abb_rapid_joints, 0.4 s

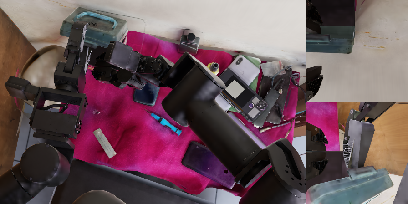R joints -45 -3 75 -61 -18 18 34, 389 224 74, -2 76 -64, 100 3 0, 3. L joints 21 27 -25 -119 106 -42 12, 437 259 178, 92 13 -36, 35 5 93, 62. Camera 200 9 1060, 14 5 -99, 32 -95 0
T_ROB_R: MoveAbsJ [-44.7,-3.2,75.1,-60.9,-18.4,17.6,34.0], vmax, fine, tool0;
T_ROB_R: g_MoveTo 2.6;
T_ROB_L: MoveAbsJ [20.7,27.2,-24.9,-119.1,106.1,-41.8,11.8], vmax, fine, tool0;
T_ROB_L: g_MoveTo 61.8;

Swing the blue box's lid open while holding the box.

T_ROB_R: MoveAbsJ [-43.2,-9.0,77.4,-72.0,-22.0,22.5,28.1], vmax, fine, tool0;
T_ROB_R: g_MoveTo 0.0;
T_ROB_L: MoveAbsJ [20.0,26.7,-27.0,-122.3,101.7,-44.1,18.0], vmax, fine, tool0;
